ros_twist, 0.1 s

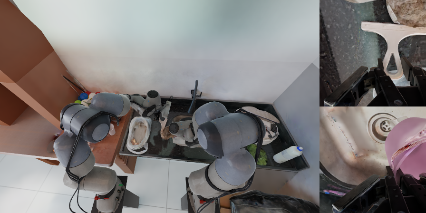R 415 -242 58, 39 -37 -84, 22 93 -30, 9. L 501 -5 127, 15 -6 -99, -96 21 -16, 35. Camera -126 -64 1058, 63 4 -78, 3 -100 -3

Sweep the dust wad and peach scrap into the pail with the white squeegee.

right_twist: {linear: {x: 0.000, y: 0.000, z: 0.000}, angular: {x: 0.00, y: 0.00, z: 0.00}}
right_gripper: {position: 0.000}
left_twist: {linear: {x: 0.009, y: -0.034, z: -0.008}, angular: {x: -0.11, y: 0.01, z: 0.00}}
left_gripper: {position: 0.000}
